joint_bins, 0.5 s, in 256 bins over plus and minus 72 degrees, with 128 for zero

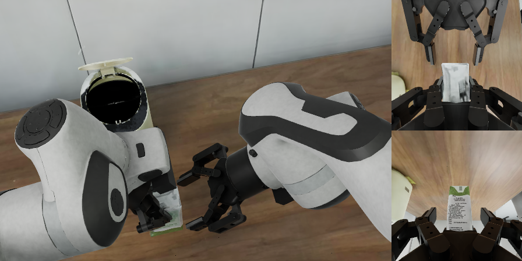R joints 27 -17 -19 -157 64 129 6, 363 -55 130, 1 77 -64, -100 1 0, 72. L joints -21 -19 -8 -151 -33 138 39, 360 -7 156, 0 -37 -93, -100 -1 0, 36. Camera 5 10 1006, 49 -11 -87, -21 -98 0

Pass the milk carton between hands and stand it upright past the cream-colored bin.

105 115 113 132 93 104 133 255 143 113 140 112 132 129 129 107
